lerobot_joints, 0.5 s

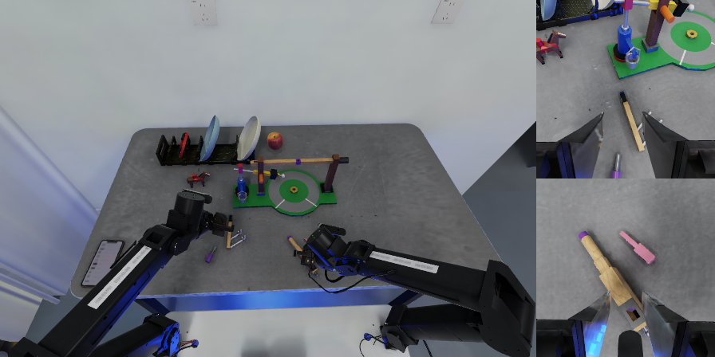R joints 50 73 38 -28 13 56, 214 -109 52, 43 19 -88, -11 -96 -26, 30. L joints -22 62 48 -30 -3 -3, 299 186 165, 67 -22 -71, -31 -95 1, 37. Camera -106 49 832, 63 -3 -78, -4 -100 1
{"right_j1.pos": 49.5, "right_j2.pos": 73.4, "right_j3.pos": 37.7, "right_j4.pos": -27.7, "right_j5.pos": 12.8, "right_j6.pos": 56.5, "right_grip.pos": 34, "left_j1.pos": -22.1, "left_j2.pos": 61.9, "left_j3.pos": 47.6, "left_j4.pos": -30.3, "left_j5.pos": -3.4, "left_j6.pos": -3.3, "left_grip.pos": 41}

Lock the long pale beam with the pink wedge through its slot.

{"right_j1.pos": 47.7, "right_j2.pos": 74.8, "right_j3.pos": 41.5, "right_j4.pos": -33.5, "right_j5.pos": 13.0, "right_j6.pos": 79.1, "right_grip.pos": 34, "left_j1.pos": -22.1, "left_j2.pos": 61.9, "left_j3.pos": 47.6, "left_j4.pos": -30.3, "left_j5.pos": -3.4, "left_j6.pos": -3.3, "left_grip.pos": 42}
